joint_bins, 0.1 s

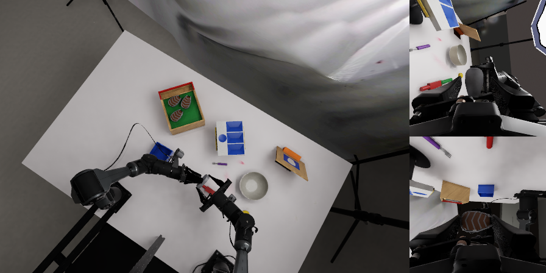R joints 14 90 -41 89 52 46, 275 -37 183, 22 87 -45, -98 21 -8, 65. L joints -18 100 -38 59 -58 -109, 280 -2 194, 30 -94 -19, -14 -23 96, 61. Camera 276 -30 1187, 16 10 -98, 54 -84 0

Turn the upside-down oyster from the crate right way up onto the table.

132 130 127 123 121 114 62 128 122 131 123 137 140 158
